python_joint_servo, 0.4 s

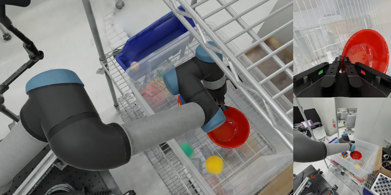R joints -184 -39 69 -127 -116 11, 794 -27 107, 7 -44 -89, -29 -86 41, 5. Camera 377 -169 1080, 21 32 -93, 84 -54 0
arm.servo_j([-3.208, -0.675, 1.205, -2.216, -2.026, 0.190])
arm.gripper.move(0.005)

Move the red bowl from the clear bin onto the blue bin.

arm.servo_j([-3.149, -0.909, 1.351, -2.281, -1.962, -0.185])
arm.gripper.move(0.000)
